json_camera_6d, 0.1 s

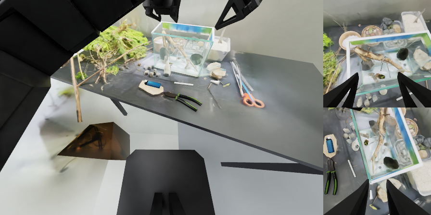R 203 -289 311, -42 14 90, 59 -71 39, 30. L 24 -348 351, 36 -10 93, 88 36 -31, 70. Base. Camera 326, 0 -51 -86
{"right": {"position": [0.203, -0.289, 0.311], "rotation": [-0.693, -0.688, -0.214, 0.586, -0.711, 0.388], "gripper": 0.030}, "left": {"position": [0.024, -0.348, 0.351], "rotation": [0.297, -0.929, -0.220, 0.883, 0.355, -0.308], "gripper": 0.070}, "base": [0.000, 0.000, 0.000]}

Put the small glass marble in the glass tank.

{"right": {"position": [0.203, -0.290, 0.308], "rotation": [-0.700, -0.682, -0.213, 0.585, -0.718, 0.379], "gripper": 0.031}, "left": {"position": [0.014, -0.349, 0.348], "rotation": [0.292, -0.931, -0.220, 0.886, 0.350, -0.305], "gripper": 0.071}, "base": [0.000, 0.000, 0.000]}
